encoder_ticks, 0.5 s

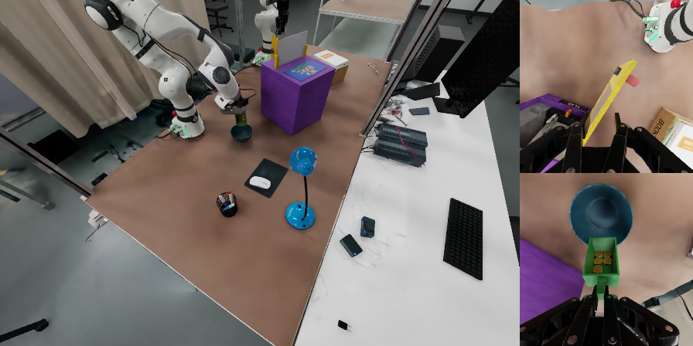R joints 30 -30 -26 -165 29 126 54, 275 -367 201, -20 55 -81, -91 -41 -5, 13. L joints -37 -33 -12 -135 -6 102 136, 237 232 398, 0 0 -100, 2 100 0, 45. Camera 856 -1144 861, -29 51 -81, 87 49 -1
2388,1702,1755,168,2372,3487,2668,13,1624,1668,1912,511,1976,3207,3592,45

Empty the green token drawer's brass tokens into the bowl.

2397,2156,1489,441,2586,3034,2258,0,1624,1668,1912,511,1976,3207,3592,44
